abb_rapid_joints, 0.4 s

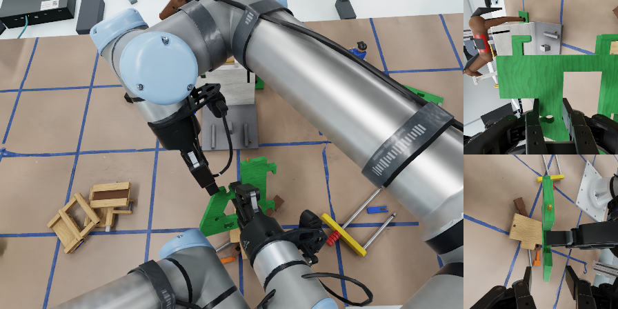R joints 126 -61 66 -62 -91 102, 363 50 238, -45 -31 -84, -77 -33 54, 47. L joints -148 -103 -123 -29 147 31, 349 -3 203, 78 34 -53, -57 1 -82, 30. Camera 175 -20 791, 40 4 -91, -2 -100 -5
T_ROB_R: MoveAbsJ [125.9,-60.8,65.7,-62.2,-90.5,101.6], vmax, fine, tool0;
T_ROB_R: g_MoveTo 46.9;
T_ROB_L: MoveAbsJ [-147.7,-102.7,-122.5,-29.5,147.1,30.8], vmax, fine, tool0;
T_ROB_L: g_MoveTo 30.4;

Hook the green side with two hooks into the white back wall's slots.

T_ROB_R: MoveAbsJ [125.8,-62.3,69.5,-65.1,-90.4,101.4], vmax, fine, tool0;
T_ROB_R: g_MoveTo 28.4;
T_ROB_L: g_MoveTo 0.0;
